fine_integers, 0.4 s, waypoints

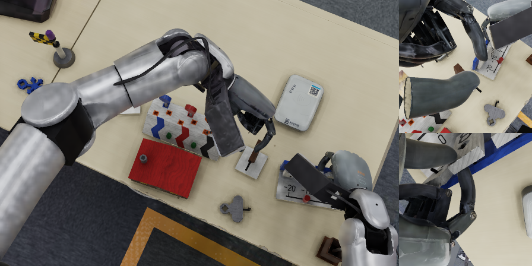R 474 -126 81, -28 28 -92, 83 54 -9, 3, tips -22 156 33, -9 159 81, -19 121 31, -40 123 35, -59 115 34. L 403 31 270, -66 -22 -72, -46 87 16, 20, tips 45 -120 84, 40 -148 119, 16 -111 61, -1 -116 67, -23 -112 66. Camera 140 -5 1228, 25 13 -96, 47 -88 0
47433,-12577,8097,-13273,-23965,-1594,319,-2240,15619,3316,-915,15867,8148,-1925,12061,3070,-3979,12337,3531,-5894,11545,3439,40255,3107,26978,6391,-22880,419,2036,4457,-12040,8411,4024,-14814,11851,1617,-11086,6087,-129,-11572,6728,-2256,-11242,6607

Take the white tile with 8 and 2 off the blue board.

46655,-12928,8662,-13269,-23544,-960,0,-2266,15618,3316,-928,15929,8168,-1925,12061,3070,-3979,12337,3525,-5894,11545,3438,40266,3141,27009,6386,-22969,471,2416,4465,-12065,8304,4014,-14660,11801,1616,-11087,6086,-130,-11572,6727,-2256,-11242,6607
